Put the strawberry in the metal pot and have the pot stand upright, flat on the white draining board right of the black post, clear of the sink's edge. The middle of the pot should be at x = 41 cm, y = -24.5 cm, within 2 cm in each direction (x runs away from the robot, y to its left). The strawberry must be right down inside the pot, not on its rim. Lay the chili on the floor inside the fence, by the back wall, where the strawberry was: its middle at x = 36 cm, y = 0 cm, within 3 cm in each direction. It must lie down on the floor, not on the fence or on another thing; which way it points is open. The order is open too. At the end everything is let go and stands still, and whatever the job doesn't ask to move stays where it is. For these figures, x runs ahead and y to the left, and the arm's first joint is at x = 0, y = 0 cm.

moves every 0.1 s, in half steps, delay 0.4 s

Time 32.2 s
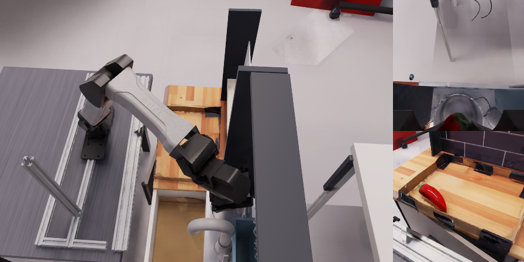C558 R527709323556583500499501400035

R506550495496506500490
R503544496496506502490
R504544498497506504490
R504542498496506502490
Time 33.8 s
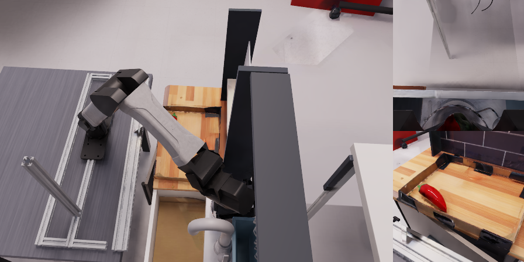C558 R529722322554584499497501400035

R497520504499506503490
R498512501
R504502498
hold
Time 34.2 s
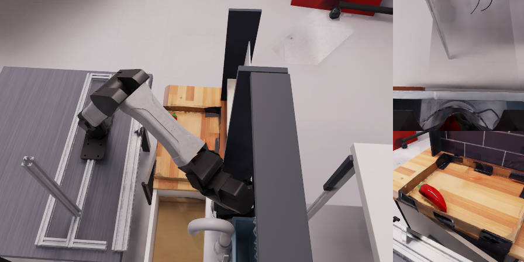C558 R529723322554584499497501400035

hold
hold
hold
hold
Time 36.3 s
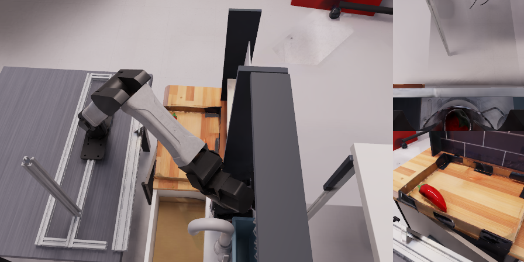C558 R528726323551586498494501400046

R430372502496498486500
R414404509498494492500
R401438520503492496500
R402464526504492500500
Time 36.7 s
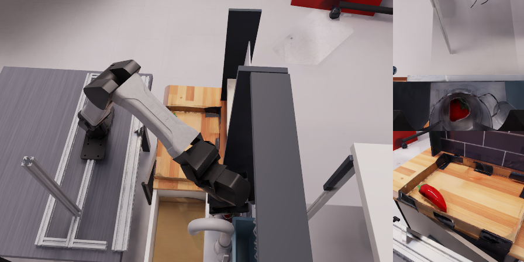C558 R523715324551586498494501400046

R404474530505488502500
R407470528503486501500
R410466529501484497500
R416468548498474501500
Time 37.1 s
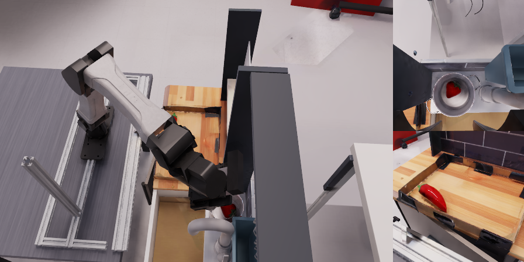C558 R514702322555583495494498400046

R424474569497464504500
R440480570498464505500
R455486583499458507500
R465492591497452508500
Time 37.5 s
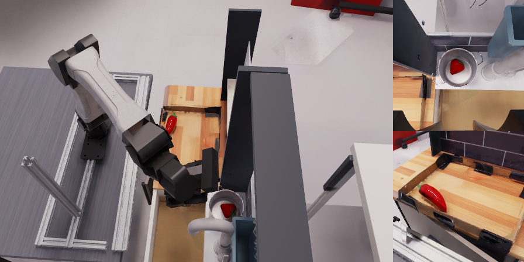C558 R497701324553585499497500400046

R470496605496446511500
R469496607496444511500
R468496601494444511500
R466500593493446512500
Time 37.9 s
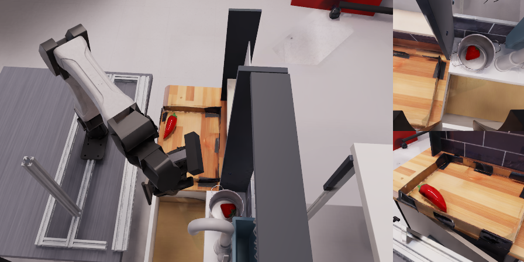C558 R489700331549587505511499401046

R468504588488446512500
R468508583488448512500
R470508578485448511500
R472510573485448509500
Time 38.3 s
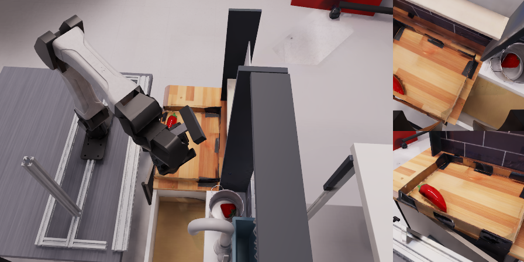C558 R487702349540590519541500409046

R475512569484448508500
R476512566483450506500
R479512563481450507500
R482510557482454504500
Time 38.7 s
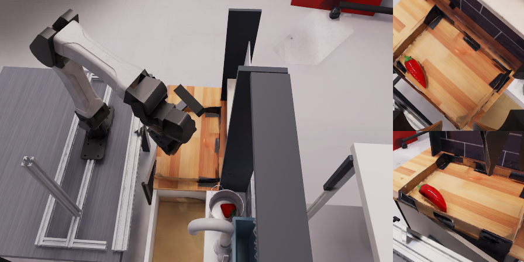C558 R485705364528593525566501425046

R486504535486466502500
R488504526487472500500
R490502522488476499500
R491502524488476499500
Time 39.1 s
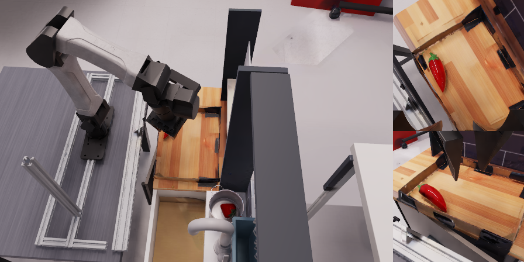C558 R482708377515595526585501447046

R495500522490478498500
R497498512491484495500
R497498508492488497500
R497498508494488496500
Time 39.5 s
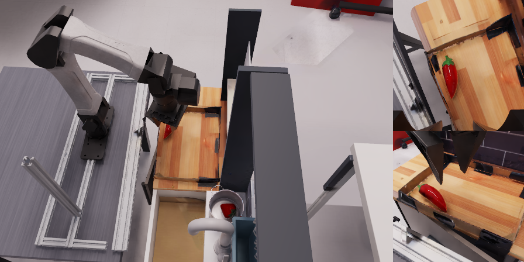C558 R481711384508597524592502461046

R499498512494486496500
R499500512494486496500
R497502512494486496500
R498502505494490496500
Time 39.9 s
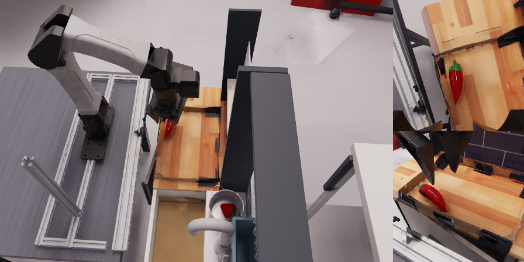C558 R480712387505597523595503469046

R500500500496494495500
R503498496496498495500
R503498496496498495500
R505496496497498495500
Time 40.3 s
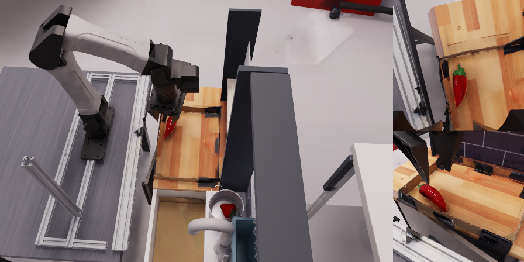C558 R479712390502598522597503476046

R503496496497498495500
R504498498497498495500
R504496498
R504494500
R504494500
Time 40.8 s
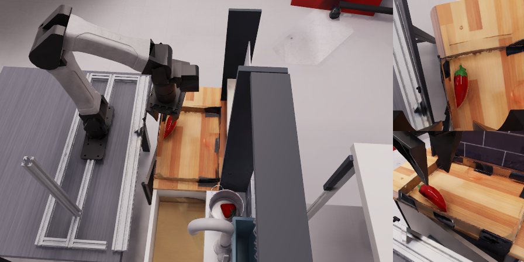C558 R479712390502598521597503477046

R504496500
hold
hold
hold
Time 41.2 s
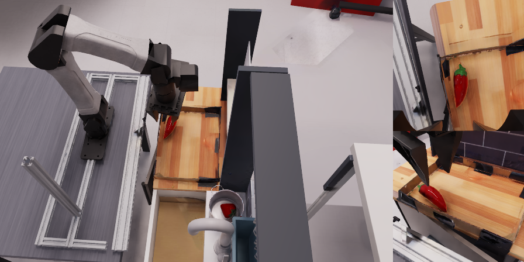C558 R479712390503598520597501477046

R504518514500500500509
R509536529500502500509
R512554539501502502506
R513560538501508502500
R514550525499510503500
R514546516501510502500
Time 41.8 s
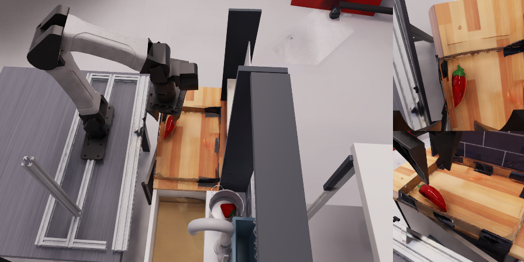C558 R480713391505598520598500479053

R511542510501510502500
R505540506499510503500
R501538506500508504500
R502534504500508504500
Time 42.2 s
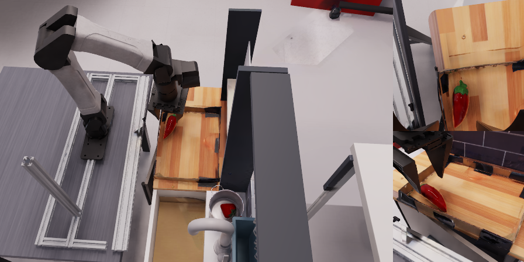C558 R481720396504598520598500481056

R501532502500508504500
R498528501500506504500
R496526500500506504500
R496528500500506504500
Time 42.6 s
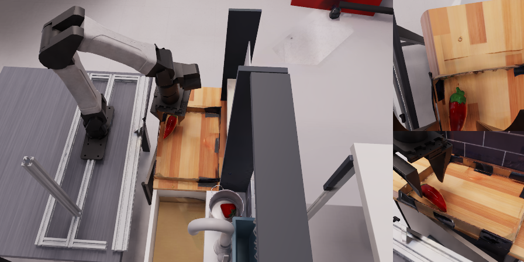C558 R482724398506598520598499480056

R495530498499506507500
R493530499499506507500
R493524499499506507500
R493518499501506506500
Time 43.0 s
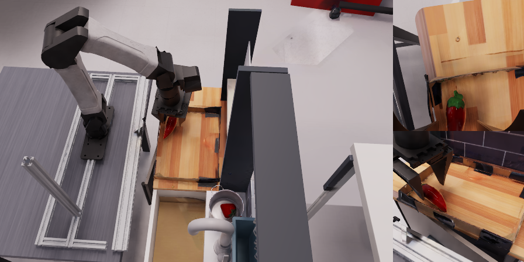C558 R483727398507598520598497480056

R494514501501506506500
R493514499501506506500
R491514500499506507500
R490514498500506509500
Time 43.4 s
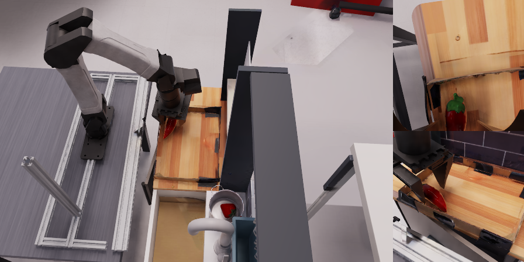C558 R483729398507598520598498480056

R491510500499506507500
R493506499
hold
hold
